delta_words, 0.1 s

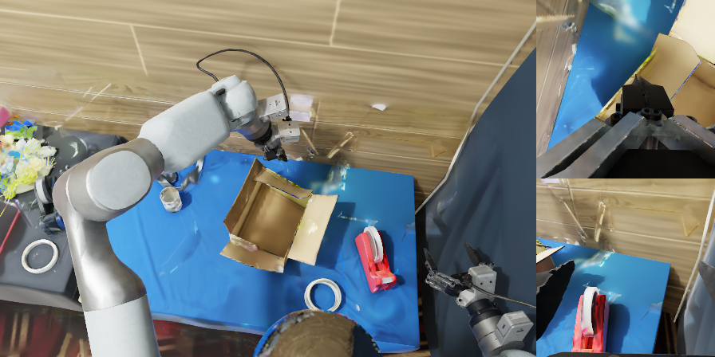R 418 928 333, -18 27 95, 98 3 18, 92. L 68 978 582, 41 91 7, 12 2 -99, 0. Camera 1181, 2 88 47, 100 -2 0

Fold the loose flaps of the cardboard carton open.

L left 12 down 8 near 28 cw 1
